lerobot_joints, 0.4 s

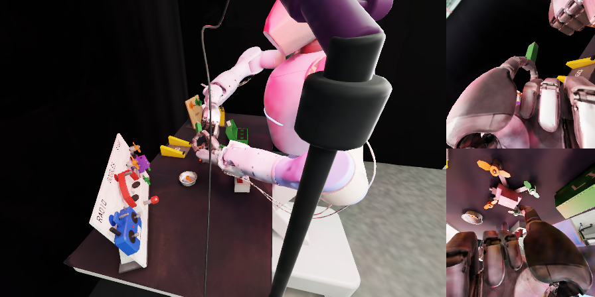R joints 94 -34 -21 85 -126 -16 36, 406 -5 103, 8 23 -97, -14 -96 -24, 46, tips -56 -61 201, -52 -117 202, -28 -75 101, -8 -76 93, 11 -84 84. L joints 24 -61 37 110 3 -12 17, 435 138 202, 45 -79 41, 59 -8 -80, 15, tips -44 84 192, -44 106 191, -28 79 96, -7 80 91, 13 87 82. Camera 236 816 597, 12 -82 -55, -99 -15 0
{"right_j1.pos": 93.6, "right_j2.pos": -33.6, "right_j3.pos": -21.0, "right_j4.pos": 84.8, "right_j5.pos": -125.6, "right_j6.pos": -15.9, "right_j7.pos": 35.6, "right_grip.pos": 49, "right_thumb_x.pos": -55.8, "right_thumb_y.pos": -60.7, "right_thumb_z.pos": 200.8, "right_index_x.pos": -51.7, "right_index_y.pos": -116.6, "right_index_z.pos": 201.7, "right_middle_x.pos": -28.2, "right_middle_y.pos": -74.5, "right_middle_z.pos": 100.8, "right_ring_x.pos": -8.4, "right_ring_y.pos": -76.0, "right_ring_z.pos": 92.9, "right_little_x.pos": 11.3, "right_little_y.pos": -83.9, "right_little_z.pos": 83.7, "left_j1.pos": 23.8, "left_j2.pos": -60.9, "left_j3.pos": 36.9, "left_j4.pos": 109.8, "left_j5.pos": 2.8, "left_j6.pos": -11.6, "left_j7.pos": 17.0, "left_grip.pos": 15, "left_thumb_x.pos": -44.4, "left_thumb_y.pos": 83.5, "left_thumb_z.pos": 192.0, "left_index_x.pos": -43.8, "left_index_y.pos": 106.0, "left_index_z.pos": 191.2, "left_middle_x.pos": -27.7, "left_middle_y.pos": 78.8, "left_middle_z.pos": 96.3, "left_ring_x.pos": -6.8, "left_ring_y.pos": 80.2, "left_ring_z.pos": 90.7, "left_little_x.pos": 12.5, "left_little_y.pos": 86.6, "left_little_z.pos": 82.2}

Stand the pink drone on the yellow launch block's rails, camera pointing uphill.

{"right_j1.pos": 97.5, "right_j2.pos": -30.2, "right_j3.pos": -25.9, "right_j4.pos": 85.6, "right_j5.pos": -131.3, "right_j6.pos": -17.3, "right_j7.pos": 33.4, "right_grip.pos": 52, "right_thumb_x.pos": -55.8, "right_thumb_y.pos": -60.7, "right_thumb_z.pos": 200.8, "right_index_x.pos": -51.7, "right_index_y.pos": -116.5, "right_index_z.pos": 201.6, "right_middle_x.pos": -28.1, "right_middle_y.pos": -74.5, "right_middle_z.pos": 100.9, "right_ring_x.pos": -8.4, "right_ring_y.pos": -76.1, "right_ring_z.pos": 92.8, "right_little_x.pos": 11.3, "right_little_y.pos": -83.9, "right_little_z.pos": 83.7, "left_j1.pos": 23.1, "left_j2.pos": -62.1, "left_j3.pos": 37.2, "left_j4.pos": 109.1, "left_j5.pos": 3.3, "left_j6.pos": -9.7, "left_j7.pos": 17.6, "left_grip.pos": 6, "left_thumb_x.pos": -44.5, "left_thumb_y.pos": 83.3, "left_thumb_z.pos": 192.1, "left_index_x.pos": -43.8, "left_index_y.pos": 106.1, "left_index_z.pos": 191.3, "left_middle_x.pos": -27.7, "left_middle_y.pos": 78.8, "left_middle_z.pos": 96.3, "left_ring_x.pos": -6.8, "left_ring_y.pos": 80.2, "left_ring_z.pos": 90.7, "left_little_x.pos": 12.5, "left_little_y.pos": 86.6, "left_little_z.pos": 82.2}
